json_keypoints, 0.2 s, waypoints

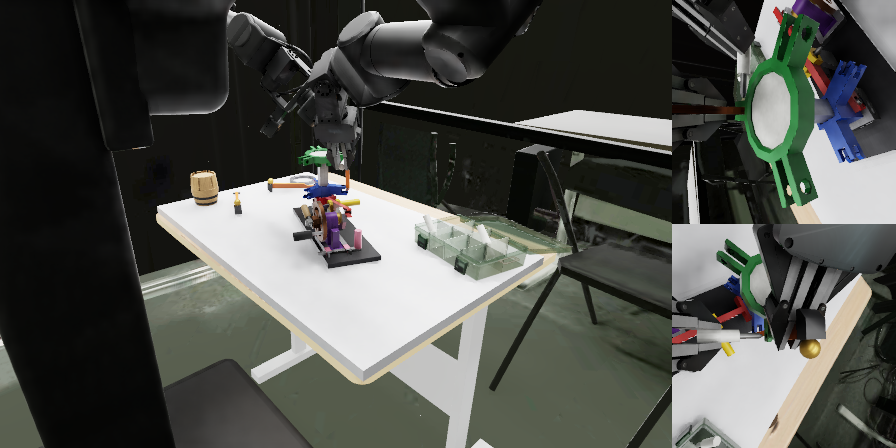R 292 -26 168, 39 30 -87, 61 -79 1, 14. L 353 28 196, 45 -57 -68, 78 62 0, 8. Camera -279 -695 402, 59 71 -40, 77 -64 0
{"right": {"points": [245.3, -61.1, 273.0, 281.6, -12.2, 168.3, 302.4, -38.9, 168.5]}, "left": {"points": [298.6, 96.2, 278.3, 364.0, 36.4, 196.2, 341.9, 18.9, 196.1]}}

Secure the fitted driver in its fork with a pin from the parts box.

{"right": {"points": [244.6, -60.8, 273.1, 285.5, -17.5, 168.5, 297.8, -33.3, 168.6]}, "left": {"points": [294.6, 101.3, 276.8, 355.5, 38.8, 193.9, 339.8, 26.4, 194.1]}}
